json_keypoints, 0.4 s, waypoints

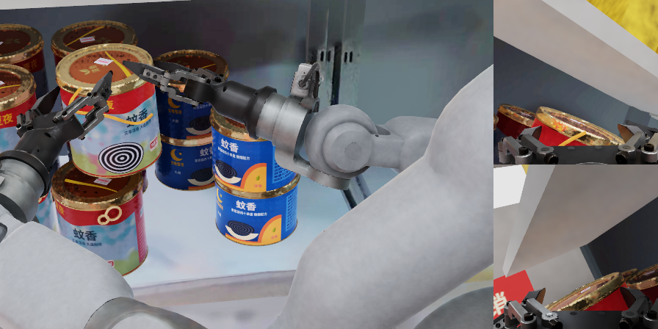R 616 17 332, 95 25 20, 31 -86 -41, 90. L 652 92 323, 37 -91 18, -87 -27 41, 90. Camera -104 727 819, 51 -67 -55, -80 -60 0
{"right": {"points": [502.5, -12.3, 308.3, 599.5, 64.2, 354.7, 633.3, -30.0, 309.6]}, "left": {"points": [608.1, 201.1, 301.3, 604.2, 76.7, 345.4, 700.3, 106.6, 300.4]}}

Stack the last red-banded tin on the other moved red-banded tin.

{"right": {"points": [516.5, 19.3, 281.6, 607.4, 101.3, 328.0, 647.4, 14.5, 284.9]}, "left": {"points": [612.6, 206.6, 276.4, 609.4, 83.6, 321.4, 701.8, 110.7, 279.3]}}
